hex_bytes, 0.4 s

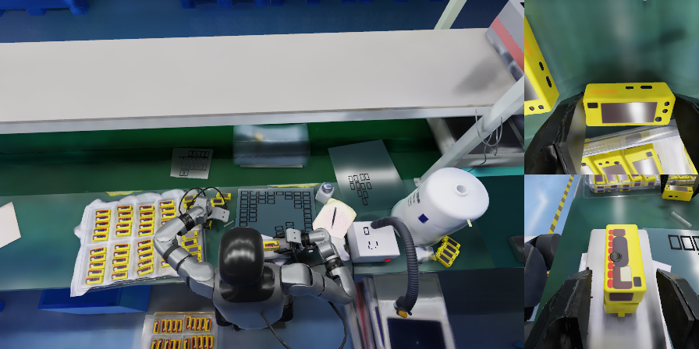R 50 1080 300, -92 39 -4, -4 1 100, 46. L -225 1157 422, -1 100 -1, -15 -1 -99, 60. Camera 1176, 0 87 49, 100 0 0

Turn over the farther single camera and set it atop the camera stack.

87D7FF7B28008008006B07FB7F476E8298447FDC34
